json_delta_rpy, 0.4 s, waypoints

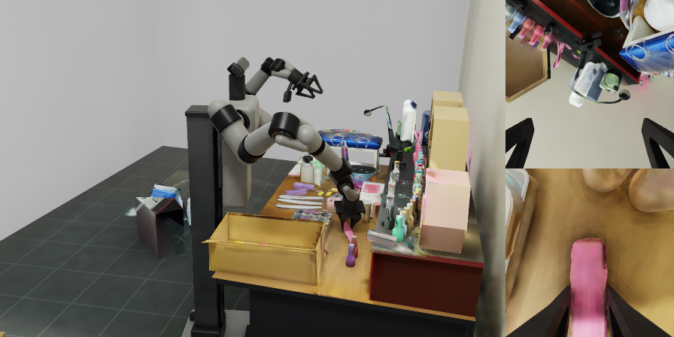R 448 -165 19, -4 23 -97, 99 15 0, 30. L 322 253 409, 79 2 -61, -33 85 -41, 89. Base. Camera 309 -1974 890, -10 93 -34, 99 11 0

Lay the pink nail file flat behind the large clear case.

{"right": {"position": {"x": -1.9, "y": 2.1, "z": -4.8}, "rotation": {"roll": 0.3, "pitch": 0.2, "yaw": 0.2}, "grip": 0.20}}
